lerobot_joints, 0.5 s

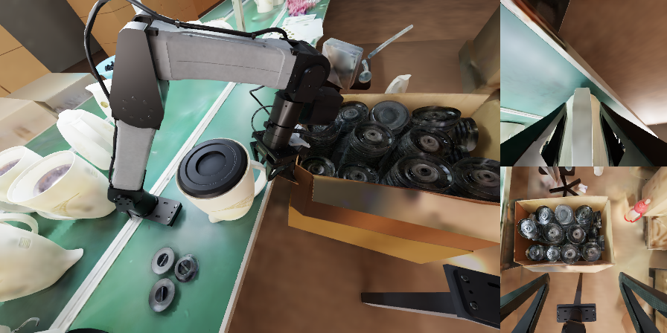R joints -14 77 98 -84 -7 -11, 275 -448 322, 48 0 -88, -1 -100 -1, 98. L joints -62 132 112 -92 7 -17, 151 76 78, -28 28 -92, -69 -72 -1, 48. Camera -87 -17 441, 53 30 -79, 28 -94 -17
{"right_j1.pos": -13.7, "right_j2.pos": 76.6, "right_j3.pos": 98.4, "right_j4.pos": -83.7, "right_j5.pos": -6.6, "right_j6.pos": -11.3, "right_grip.pos": 100, "left_j1.pos": -61.7, "left_j2.pos": 132.1, "left_j3.pos": 112.2, "left_j4.pos": -92.3, "left_j5.pos": 6.6, "left_j6.pos": -17.0, "left_grip.pos": 49}

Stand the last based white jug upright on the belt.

{"right_j1.pos": -13.7, "right_j2.pos": 76.6, "right_j3.pos": 98.4, "right_j4.pos": -83.7, "right_j5.pos": -6.6, "right_j6.pos": -11.3, "right_grip.pos": 100, "left_j1.pos": -62.1, "left_j2.pos": 132.0, "left_j3.pos": 108.5, "left_j4.pos": -93.5, "left_j5.pos": 7.9, "left_j6.pos": -16.9, "left_grip.pos": 49}
